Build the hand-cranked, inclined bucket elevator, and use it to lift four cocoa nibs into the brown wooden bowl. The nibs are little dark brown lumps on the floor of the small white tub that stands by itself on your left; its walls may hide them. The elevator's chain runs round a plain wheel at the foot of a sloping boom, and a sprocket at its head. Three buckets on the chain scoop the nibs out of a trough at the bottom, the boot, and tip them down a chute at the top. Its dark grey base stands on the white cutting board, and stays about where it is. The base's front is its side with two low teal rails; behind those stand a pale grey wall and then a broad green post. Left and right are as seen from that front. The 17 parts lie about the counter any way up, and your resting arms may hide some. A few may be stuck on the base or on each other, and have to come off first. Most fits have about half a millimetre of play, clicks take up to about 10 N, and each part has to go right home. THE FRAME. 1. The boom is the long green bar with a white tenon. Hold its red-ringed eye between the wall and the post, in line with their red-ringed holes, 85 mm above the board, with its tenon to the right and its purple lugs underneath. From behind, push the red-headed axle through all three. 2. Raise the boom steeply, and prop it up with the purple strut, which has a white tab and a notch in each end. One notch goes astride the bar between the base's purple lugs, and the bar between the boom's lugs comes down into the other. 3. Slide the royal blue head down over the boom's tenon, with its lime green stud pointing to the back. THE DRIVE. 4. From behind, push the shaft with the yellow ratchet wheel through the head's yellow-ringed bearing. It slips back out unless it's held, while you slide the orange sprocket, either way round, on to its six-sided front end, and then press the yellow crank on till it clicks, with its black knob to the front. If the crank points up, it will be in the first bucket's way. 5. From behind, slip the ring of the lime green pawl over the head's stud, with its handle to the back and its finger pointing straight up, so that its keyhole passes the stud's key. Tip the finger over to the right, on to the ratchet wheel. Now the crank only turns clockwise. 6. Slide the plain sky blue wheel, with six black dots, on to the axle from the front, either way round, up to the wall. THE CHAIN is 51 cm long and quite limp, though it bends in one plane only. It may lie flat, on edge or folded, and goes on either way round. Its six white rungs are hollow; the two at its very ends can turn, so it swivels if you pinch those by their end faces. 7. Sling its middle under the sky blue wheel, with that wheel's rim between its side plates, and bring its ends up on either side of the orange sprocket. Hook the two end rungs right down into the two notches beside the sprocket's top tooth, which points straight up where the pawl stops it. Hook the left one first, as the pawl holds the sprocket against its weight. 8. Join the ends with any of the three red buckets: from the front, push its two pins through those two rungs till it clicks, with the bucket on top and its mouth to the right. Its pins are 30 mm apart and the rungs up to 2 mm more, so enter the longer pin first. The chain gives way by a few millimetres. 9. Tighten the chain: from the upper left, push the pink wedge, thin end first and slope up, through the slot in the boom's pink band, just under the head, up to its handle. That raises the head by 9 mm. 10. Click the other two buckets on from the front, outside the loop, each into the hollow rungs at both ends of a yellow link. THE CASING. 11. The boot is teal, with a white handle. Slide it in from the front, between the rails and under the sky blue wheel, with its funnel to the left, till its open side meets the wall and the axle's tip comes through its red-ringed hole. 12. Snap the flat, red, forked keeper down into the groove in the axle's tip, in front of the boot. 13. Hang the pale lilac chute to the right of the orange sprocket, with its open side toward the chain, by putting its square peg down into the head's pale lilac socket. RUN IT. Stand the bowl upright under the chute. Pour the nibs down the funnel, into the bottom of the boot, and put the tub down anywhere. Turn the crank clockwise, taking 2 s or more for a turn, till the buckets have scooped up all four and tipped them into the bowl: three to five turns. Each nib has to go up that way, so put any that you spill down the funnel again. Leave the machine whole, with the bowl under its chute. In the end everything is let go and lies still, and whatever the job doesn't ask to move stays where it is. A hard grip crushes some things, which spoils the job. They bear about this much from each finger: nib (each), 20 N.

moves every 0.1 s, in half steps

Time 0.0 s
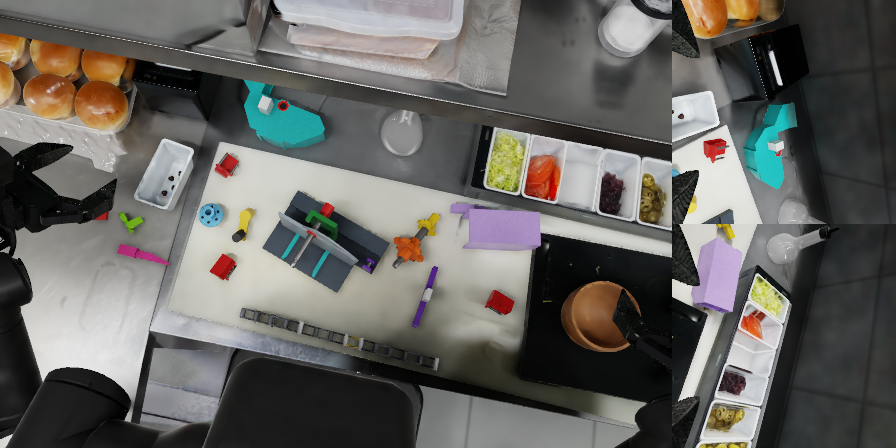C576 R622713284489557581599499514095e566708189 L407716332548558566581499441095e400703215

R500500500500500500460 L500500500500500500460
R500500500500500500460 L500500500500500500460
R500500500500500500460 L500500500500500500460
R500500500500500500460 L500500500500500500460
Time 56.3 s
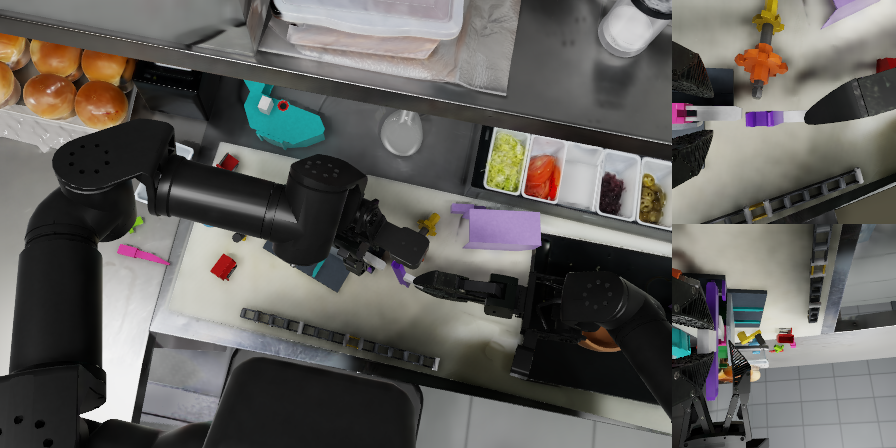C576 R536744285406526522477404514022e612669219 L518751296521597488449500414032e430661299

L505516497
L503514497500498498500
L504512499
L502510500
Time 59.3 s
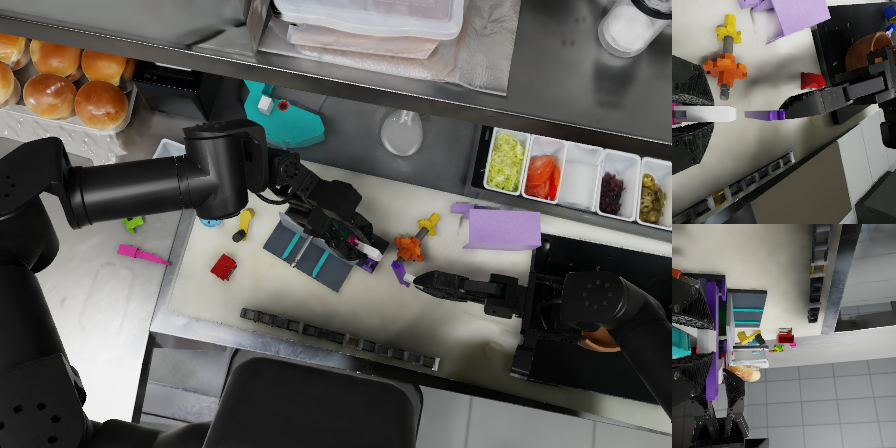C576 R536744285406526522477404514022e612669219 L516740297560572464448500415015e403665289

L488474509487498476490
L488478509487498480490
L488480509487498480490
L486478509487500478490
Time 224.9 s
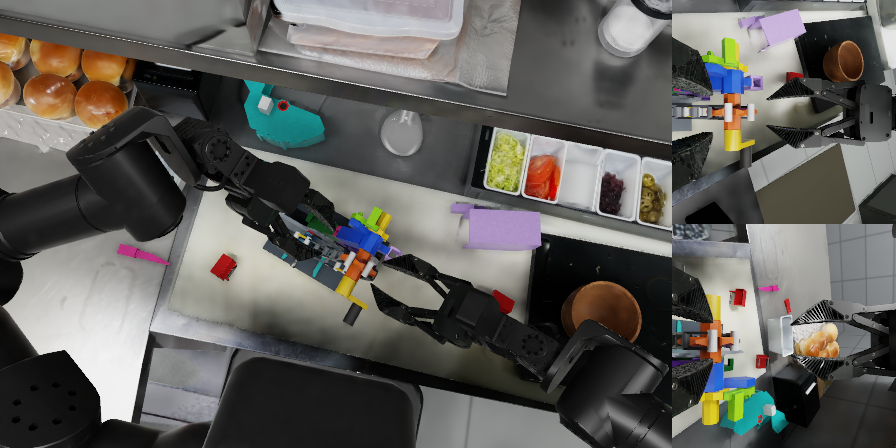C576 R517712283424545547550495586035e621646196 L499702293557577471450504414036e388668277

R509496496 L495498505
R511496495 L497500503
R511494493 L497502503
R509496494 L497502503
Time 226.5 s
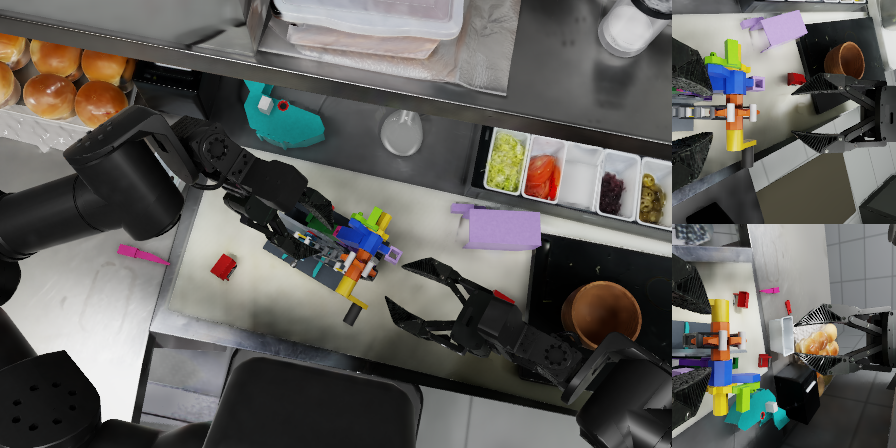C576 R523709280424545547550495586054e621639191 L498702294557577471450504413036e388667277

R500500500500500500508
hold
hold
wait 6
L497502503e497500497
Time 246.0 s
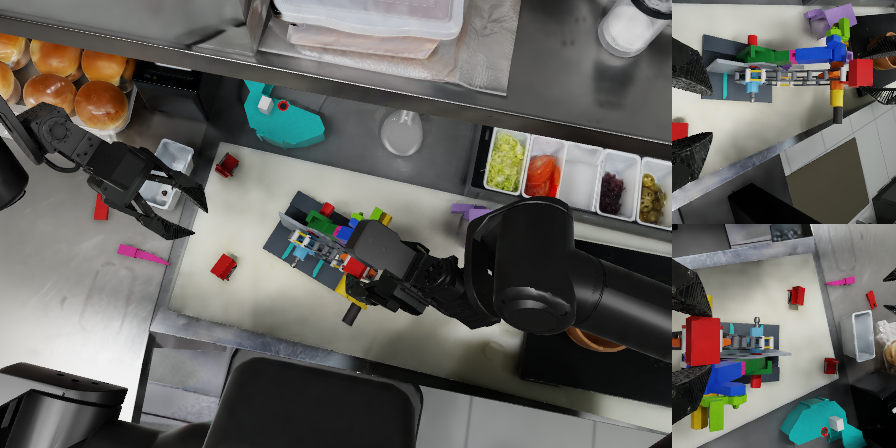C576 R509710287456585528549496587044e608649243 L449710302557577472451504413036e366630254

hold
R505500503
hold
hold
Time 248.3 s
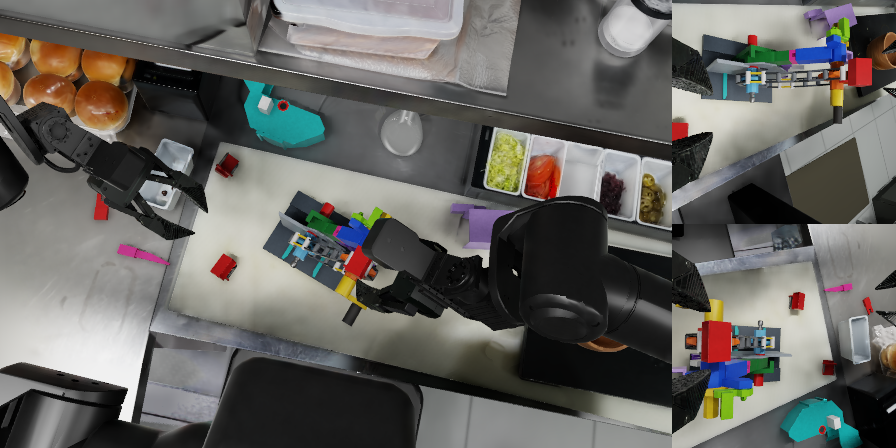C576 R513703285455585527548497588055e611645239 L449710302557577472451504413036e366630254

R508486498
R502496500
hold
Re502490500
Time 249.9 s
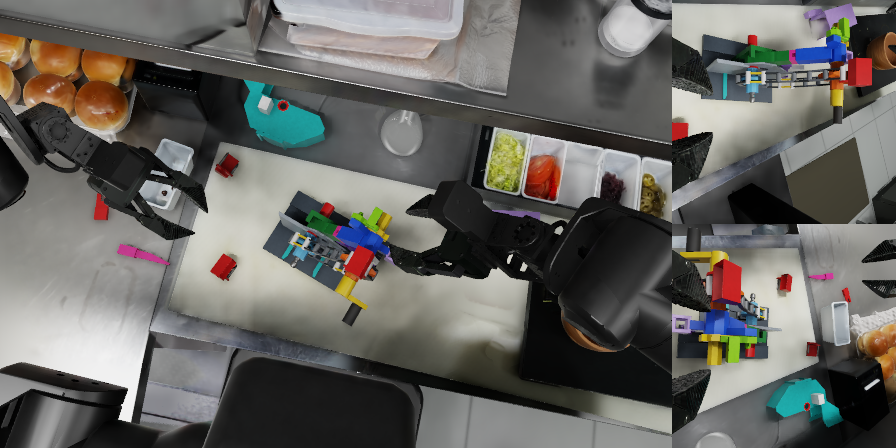C576 R526704299444578529545499589055e617647224 L449710302557577472451504413036e366630254

R562514505500492498500e513500456
R565516498499490494500e511498457
R567520489498490492500e510496461
R564518484498488490500e508494463
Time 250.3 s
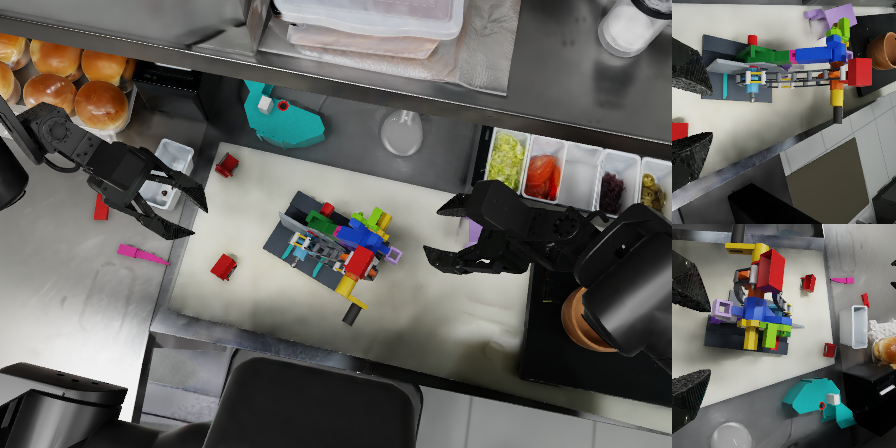C576 R539706298445580524538497593055e619646216 L449710302557577472451504413036e366630254

R563520480495490489500e507494468
R557516479495492489500e505494474
R547514479494492491500e503494479
R535510484494494493500e503496485
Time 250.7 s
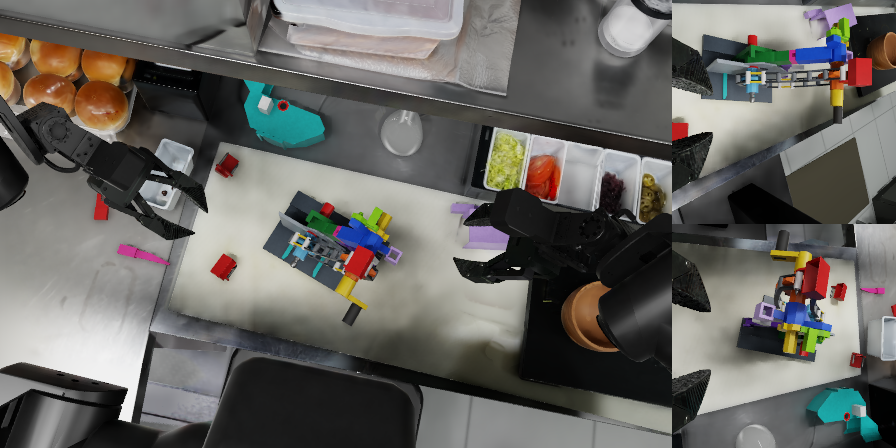C576 R550709295450585518532498595055e620645211 L449710302557577472451504413036e366630254

R521508491497496497500e502498489
R507504494e501498494
R501502496
R500500498
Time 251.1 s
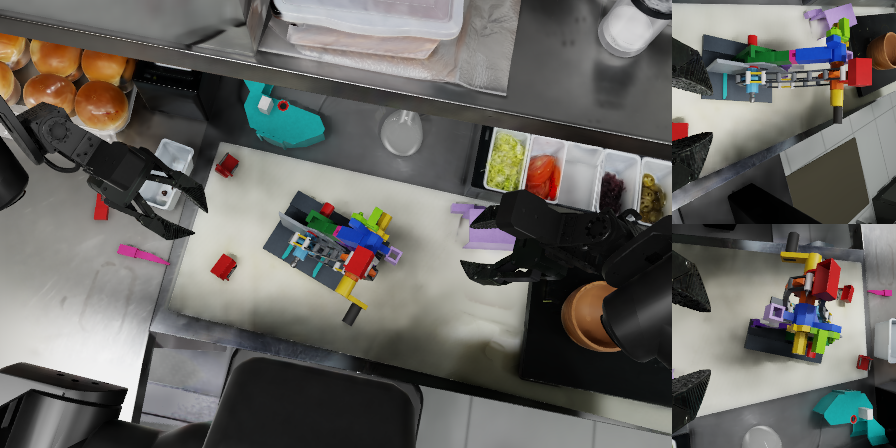C576 R552710294451585517531498595055e621645210 L449710302557577472451504413036e366631254

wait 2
L493506508e500510500
L480522529504496499500e498524500
L457546555510490500500e498538498
L431572569513484501500e497552497
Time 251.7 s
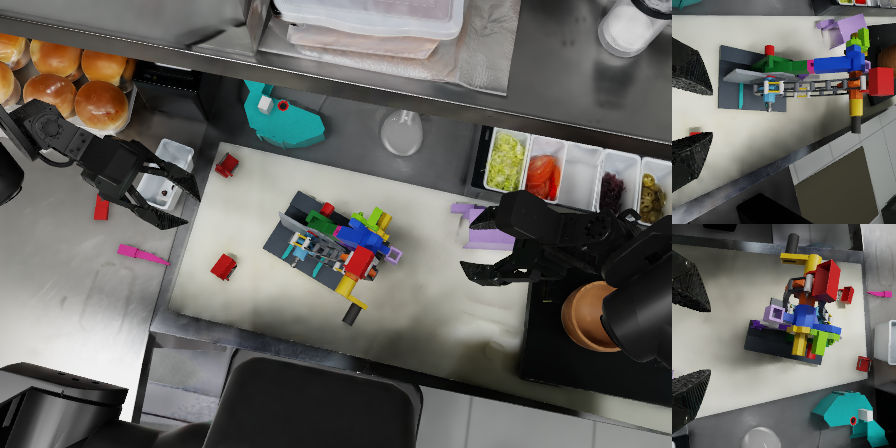C576 R551710294451585517530499595055e621645211 L443716309558578478454509411036e366636254

L407596570511480504500e499564494
L386616560508478507500e502574491
L369632537504478509500e505580485
L358648499499478513500e505580476
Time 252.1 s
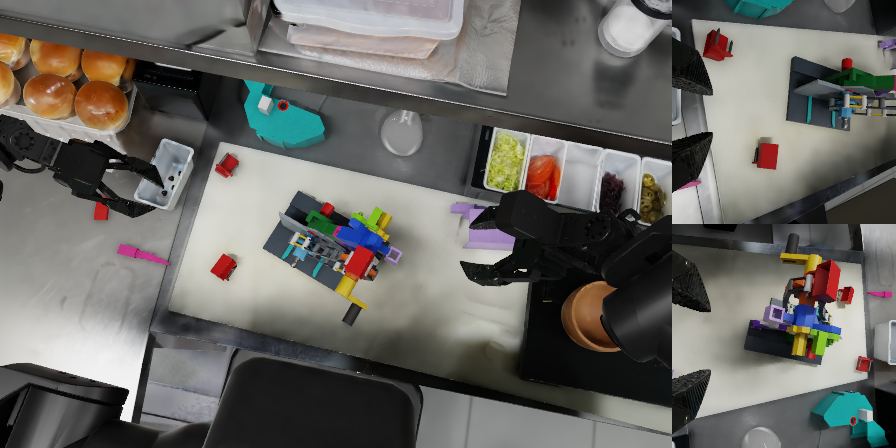C576 R551710294451585517530499595055e621645211 L419740319556583490466512407036e366650252

L361652463493480516500e508574472
L372638442491482516500e508564474
L395618431488486513500e509554475
L420590434490490510500e508540480
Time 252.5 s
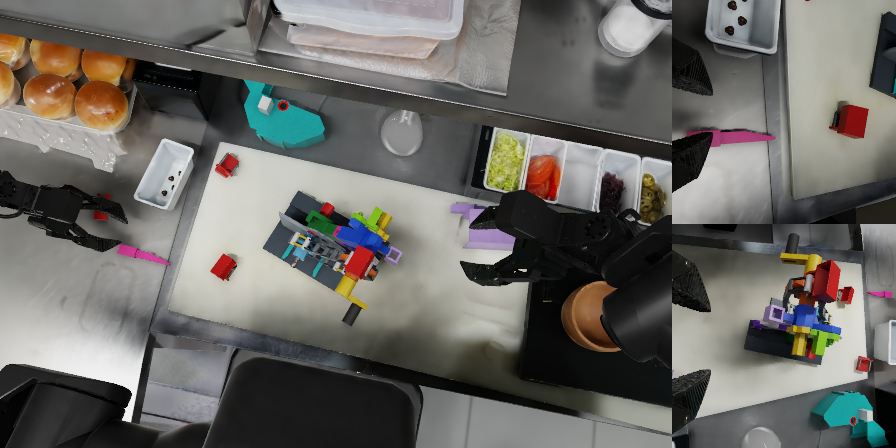C576 R551710294451585517530499595055e621645211 L396766308548587491475503403036e368662247

L451554455493494508500e505524487
L479520480e503510495
L495502497
hold
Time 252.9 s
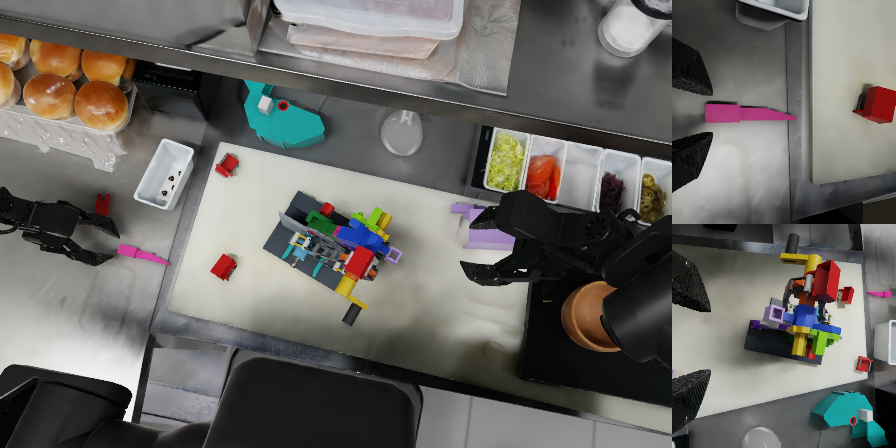C576 R551710294451585517530499595055e621645211 L392771304546588490477501403036e368665245

hold
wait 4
L506510499500500498500
L514522497
L520530496497500497500
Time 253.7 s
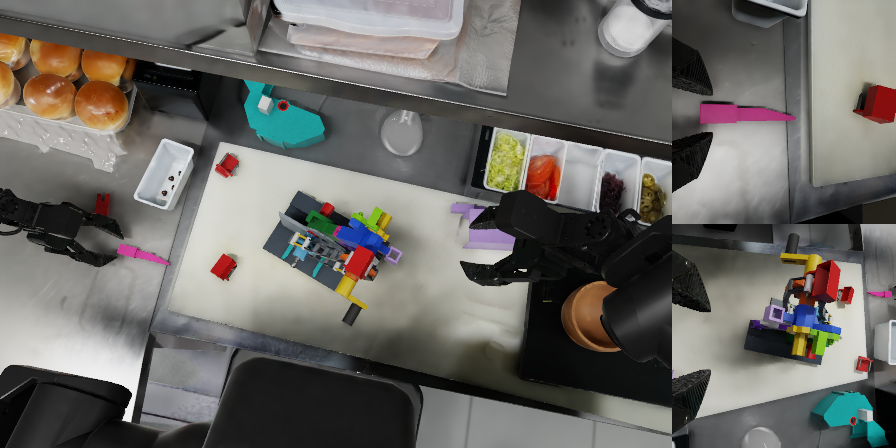C576 R551710294451585517530499595055e621645211 L393773303546588489476501403036e369667245

L518530496
L513520501
L508512500
L504506499500500500472
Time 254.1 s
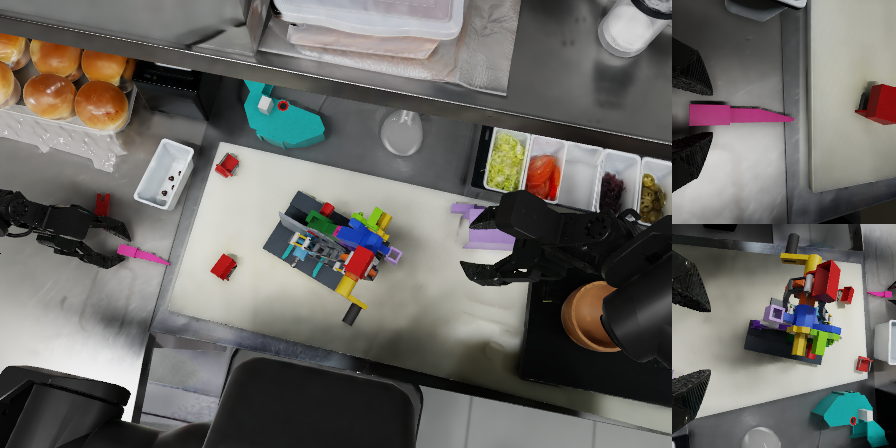C576 R551710294451585517530499595055e621645211 L395777303547587489476500403033e371671245

L502504498500500500472
L500502500500500500479
L500502498498500500490
L500502498498500500490
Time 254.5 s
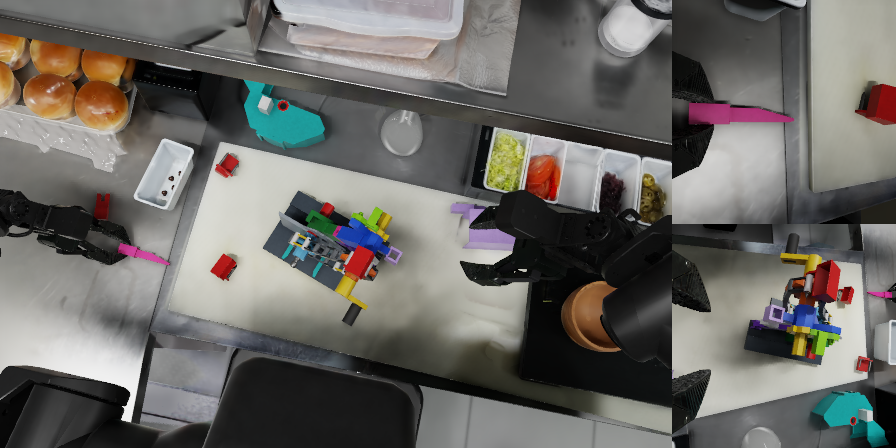C576 R551710294451585517530499595055e621645211 L395777303547587489476500403020e371671245

L502502498500500500490
L502466498
L500432498
L496448499
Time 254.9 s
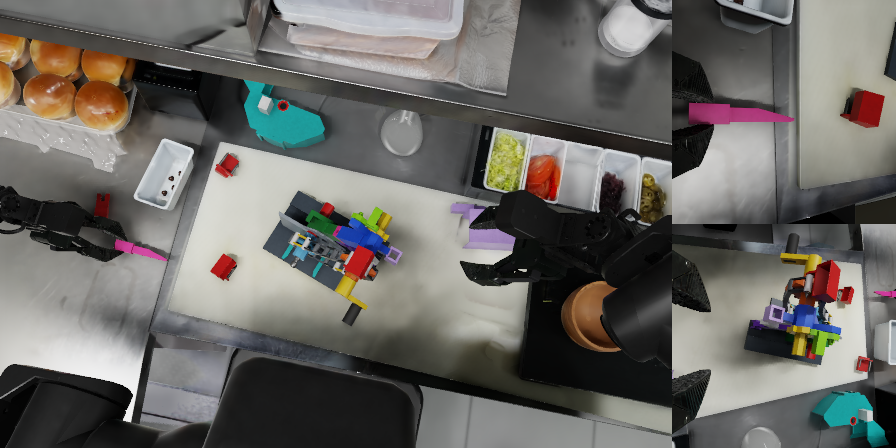C576 R551710294451585517530499595055e621645211 L396769304548587490477501403020e368664245

L496486493
L501502494
hold
hold
L508498500500502498490e502504500
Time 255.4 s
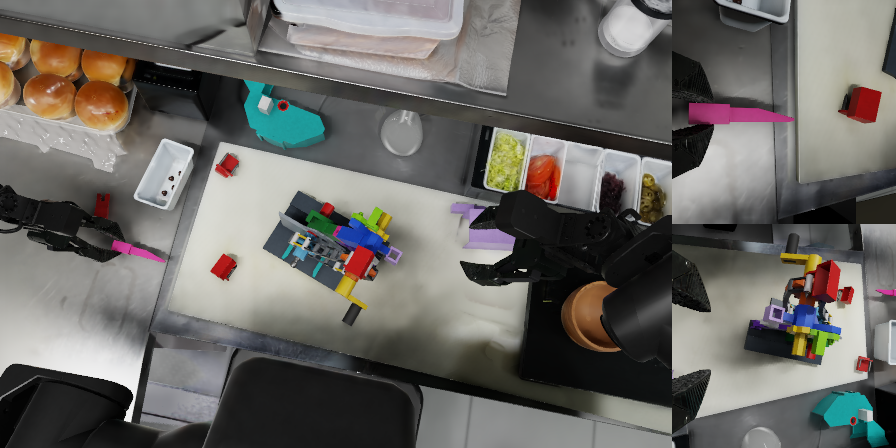C576 R551710294451585517530499595055e621645211 L396768303547587489476500403020e367662245

L527498502505508497490e501506496
L556496504513514495490e499508488
L585490506521520491490e500510482
L604480508526524488490e501514475
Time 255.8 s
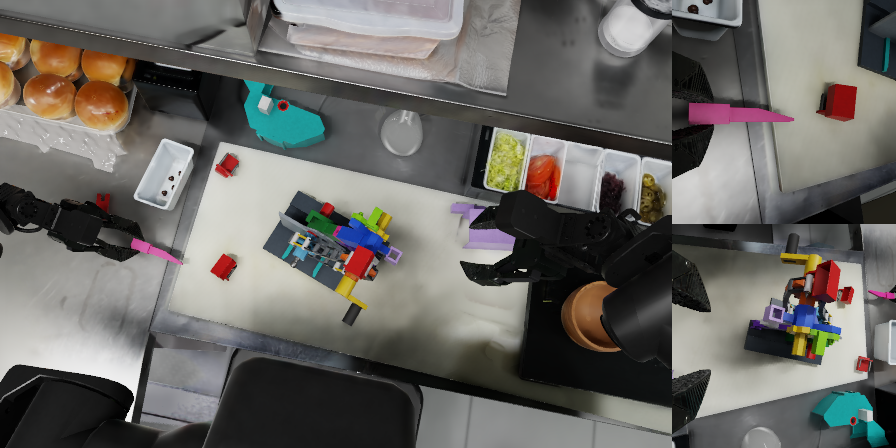C576 R551710294451585517530499595055e621645211 L408767304549587493465512407020e367664242

L617466511532528487490e500514471
L626448515540530487490e499512466
L630430514548532487490e497510458
L626412513552530486490e497508451
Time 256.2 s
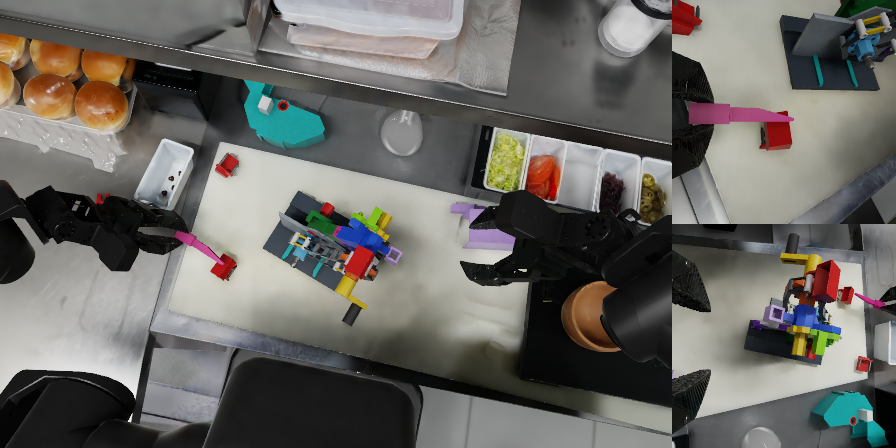C576 R551710294451585517530499595055e621645211 L432757308556583508449542425020e367666235

L617396511555530488490e497504449
L604382508559528491490e497498448
L595372502560528493490e496494446
L582372490558526495490e497490448
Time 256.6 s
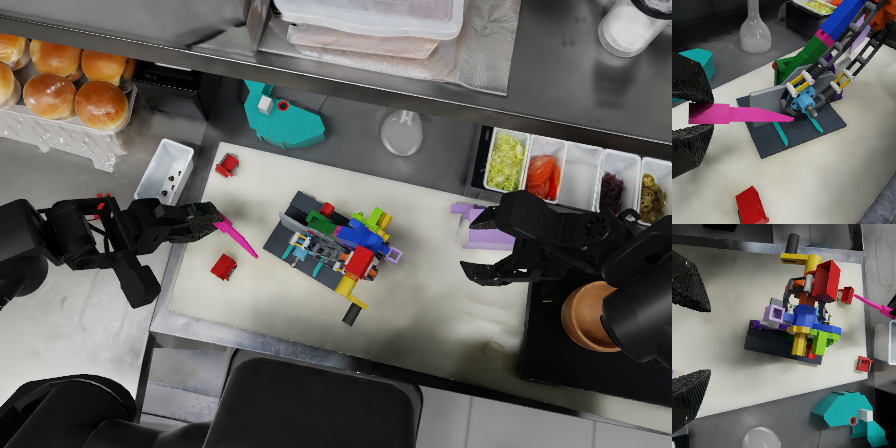C576 R551710294451585517530499595055e621645211 L453734309564572528440569461020e366666225

L572376484557526498490e497486449
L562388476551524499490e498484453
L551402472543520501490e499484459
L541420471535516502490e499484466
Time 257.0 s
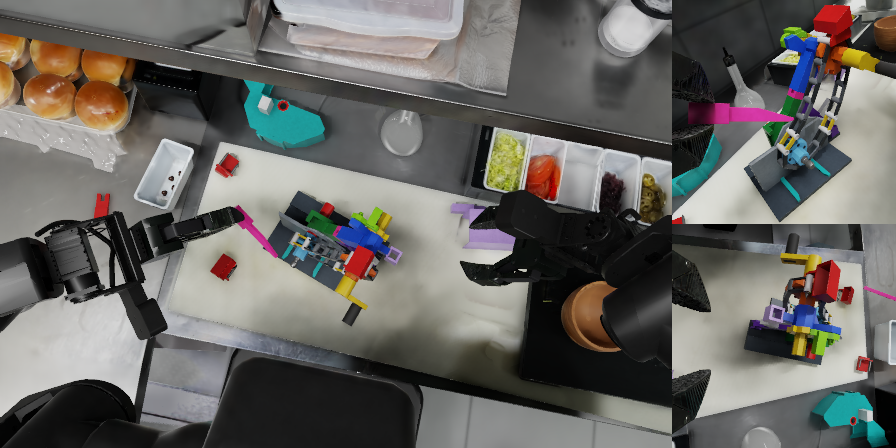C576 R551710294451585517530499595055e621645211 L464712305569559541436577496020e366663216

L530440477527514502490e499486476
L517466486517508502490e499492486
L507486494506502501490e501496494
L502496498
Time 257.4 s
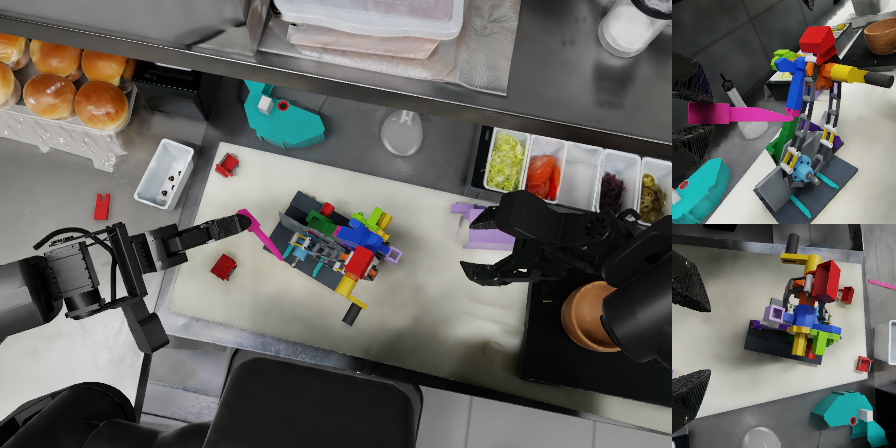C576 R551710294451585517530499595055e621645211 L467706303571556543436576507020e366662213

hold
hold
hold
L501500504e500502502
L505506515504498499490e503510505
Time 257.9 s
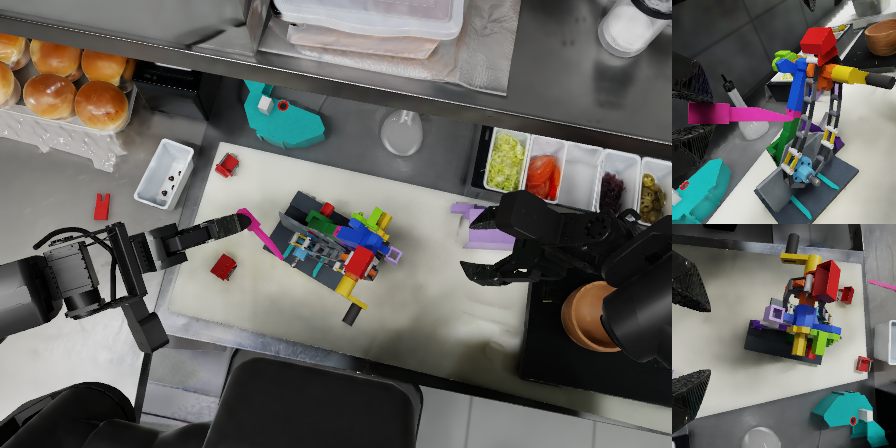C576 R551710294451585517530499595055e621645211 L467706304571555544436576507020e366662214

L510514528509496496490e506522509
L520520536514496491490e509532514
L528524541516496490490e512538518
L535524539517498492490e515544523
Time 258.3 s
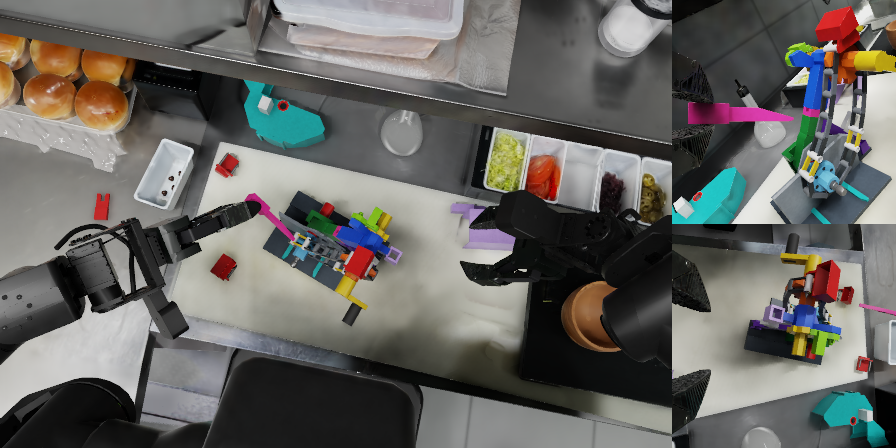C576 R551710294451585517530499595055e621645211 L471711311572547552439578514020e368668216

L542522534519500492490e518544525
L549518528521504491490e518542525
L551516517521506491490e518536525
L547510510519506494490e515530523
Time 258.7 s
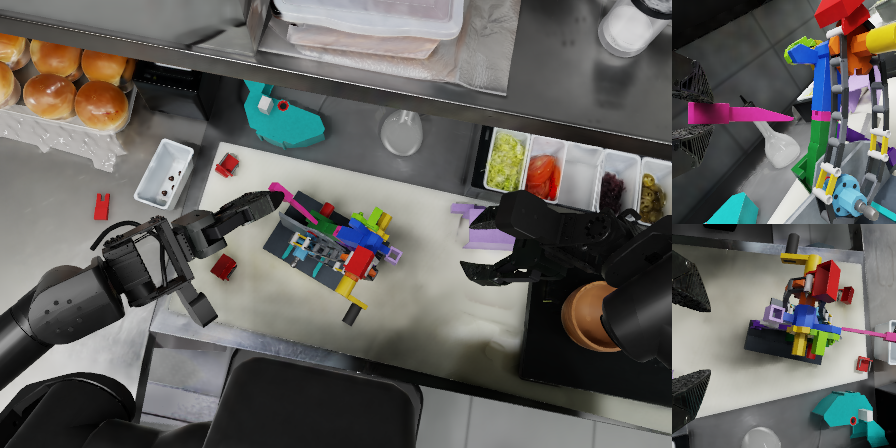C576 R551710294451585517530499595055e621645211 L480714317575535556444578528019e371675221

L539508502513506495490e512522518
L526504498507504496490e507514513
L510502500e503506505
hold
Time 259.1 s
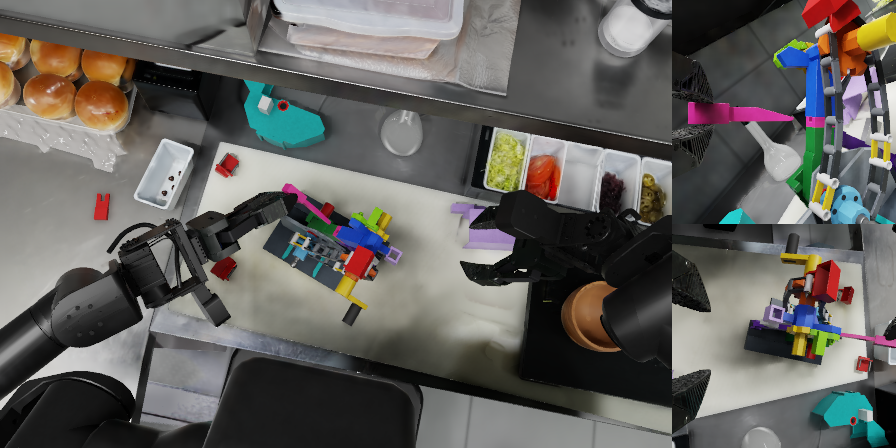C576 R551710294451585517530499595055e621645211 L485715317577530556446577533019e373678223

hold
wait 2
L504504499
L507506496
L507508496
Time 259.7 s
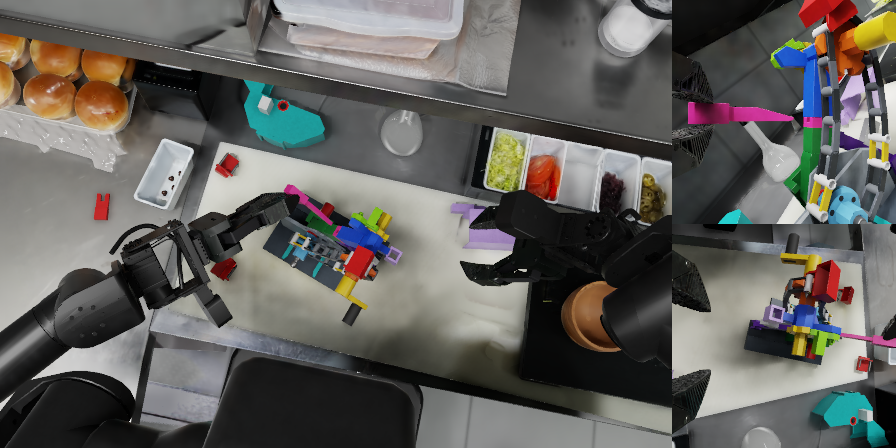C576 R551710294451585517530499595055e621645211 L486715316577530556446577533019e373679223

L507506496
L505506497
L507506496
L504504499
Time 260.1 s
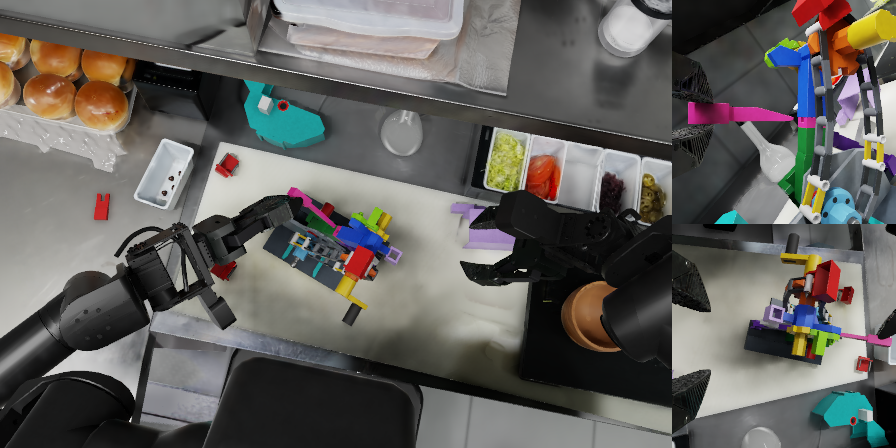C576 R551710294451585517530499595055e621645211 L487716315577530556446577533019e374680222

hold
hold
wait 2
L501504496
L501506494500500502490
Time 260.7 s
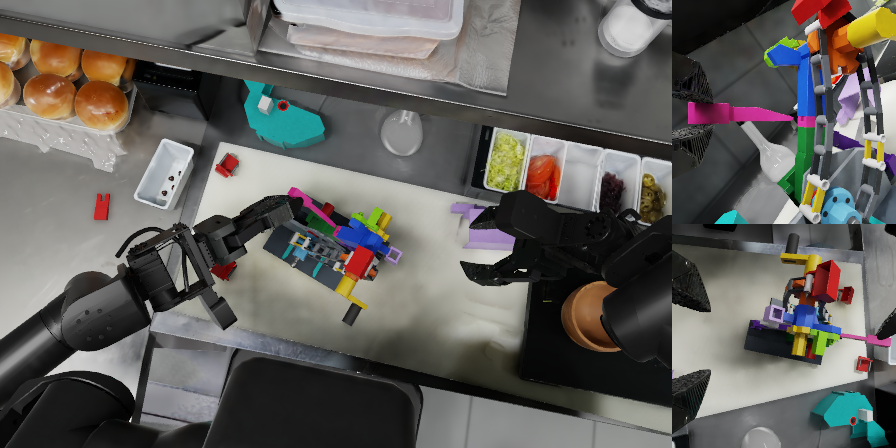C576 R551710294451585517530499595055e621645211 L487717315577530556446577533019e374680222

L506508490
L510508492
L509504494
L505504497
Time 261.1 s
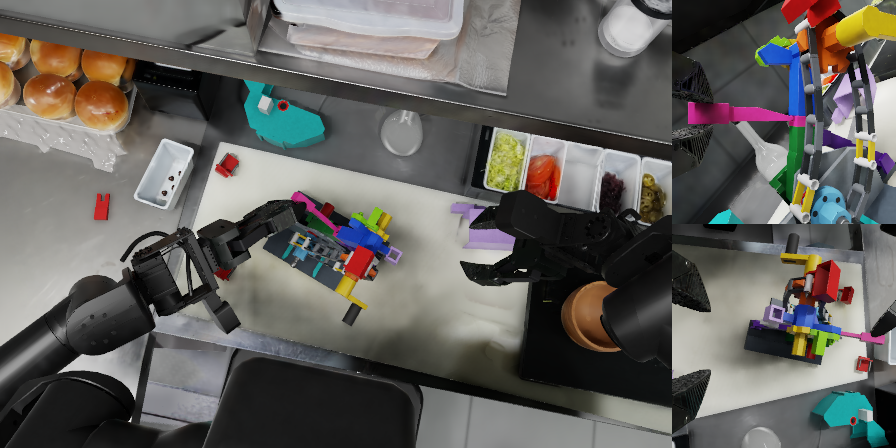C576 R551710294451585517530499595055e621645211 L488718314577531556445577533019e375681222

L505506497
L507506496
L507506496
L507506496
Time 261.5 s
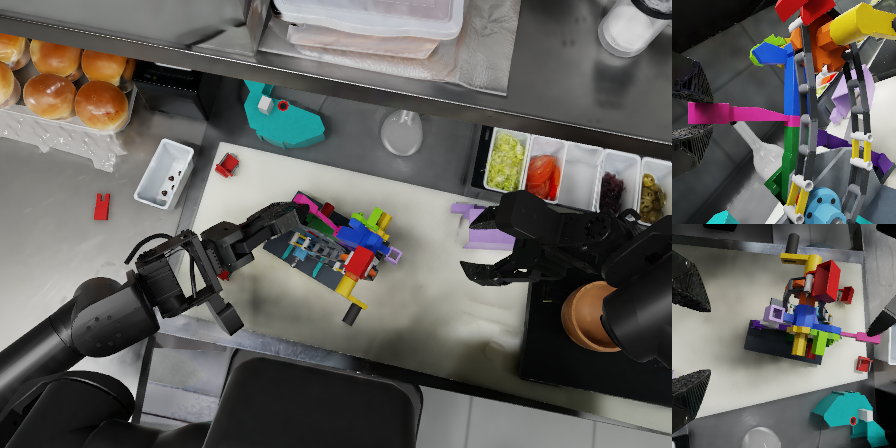C576 R551710294451585517530499595055e621645211 L489720313577531556445577533019e376682221

L507506494
L503504497
L502502498
L502502498
L501502496
L501502496
L502502498
L502502498
L502502498
L502502498
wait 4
L507508494
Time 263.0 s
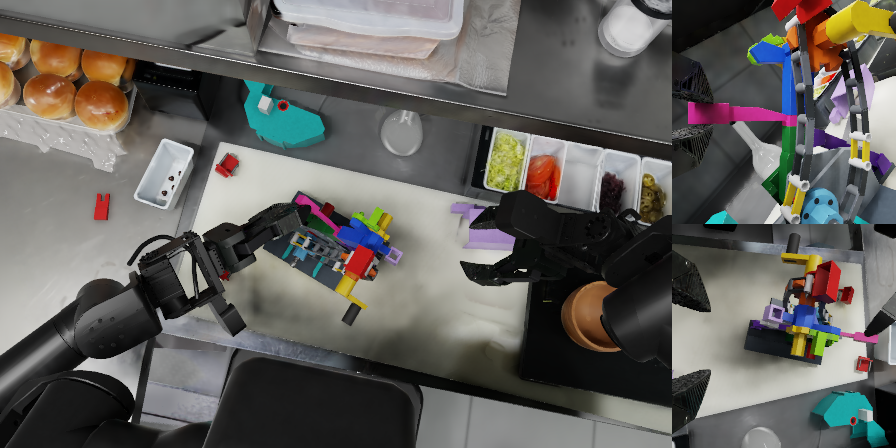C576 R551710294451585517530499595055e621645211 L490720313577531556445577533019e376683221

L514514491
L511510493
L509508494
L509510494
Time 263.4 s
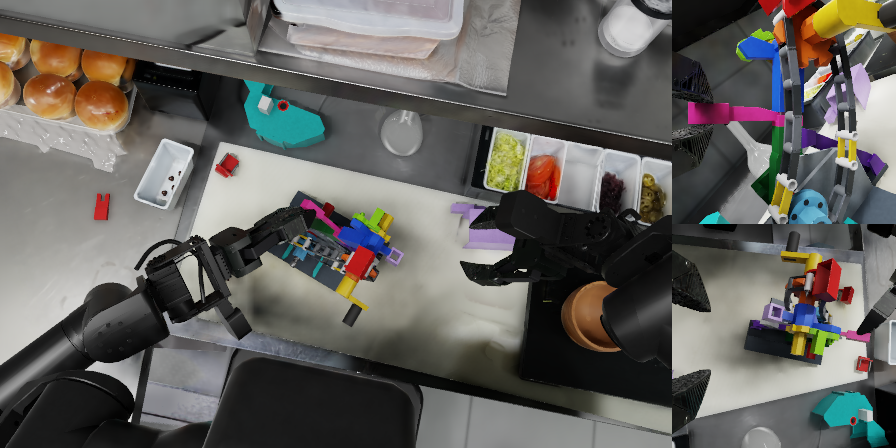C576 R551710294451585517530499595055e621645211 L492722312577531556445577533020e378685220

L511512493
L505506497
L505506497
L505506497
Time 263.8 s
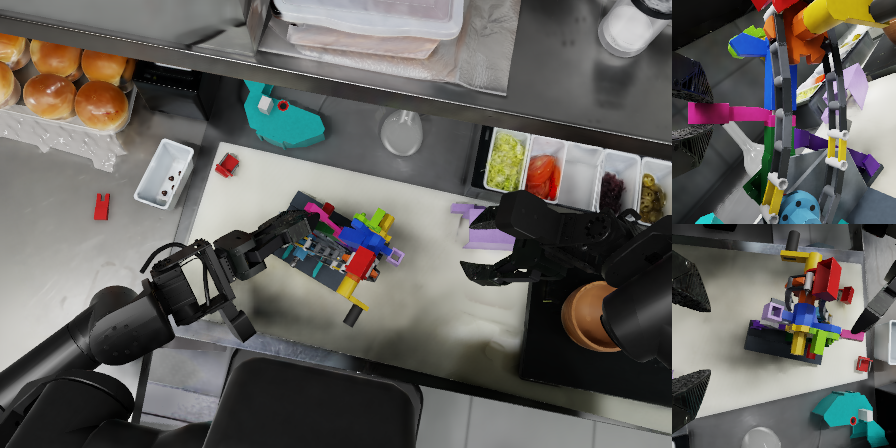C576 R551710294451585517530499595055e621645211 L494724311577531556445577533020e379686220

L507508496
L507506496
L507506496
L503504497
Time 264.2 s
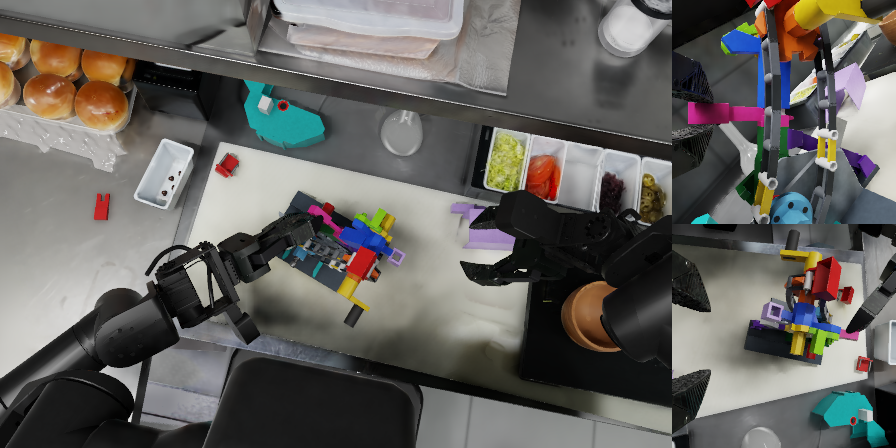C576 R551710294451585517530499595055e621645211 L495725310577531556445577533020e380688219

hold
hold
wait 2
L507508496
L514514491
